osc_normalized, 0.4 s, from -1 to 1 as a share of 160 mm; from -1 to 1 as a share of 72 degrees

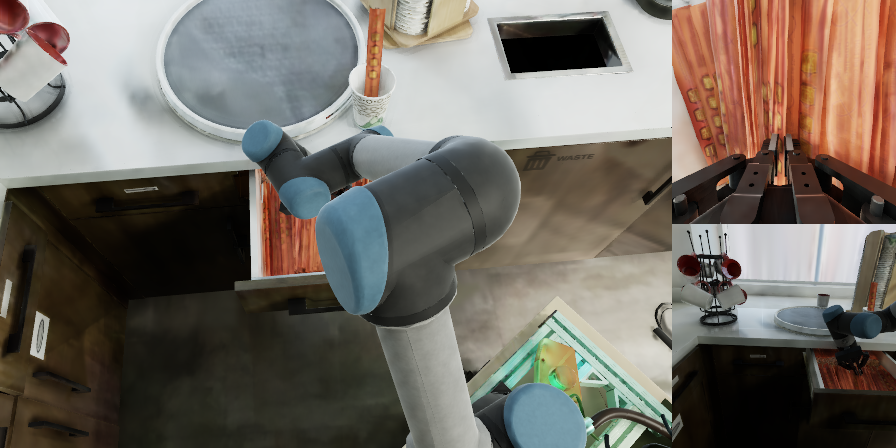R 549 -99 -112, -29 -42 -86, 65 57 -50, 5. Camera 124 278 918, 34 -29 -90, -65 -76 0

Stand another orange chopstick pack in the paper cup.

[0.006, 0.050, 0.131, 0.008, -0.056, -0.015, 1.00]
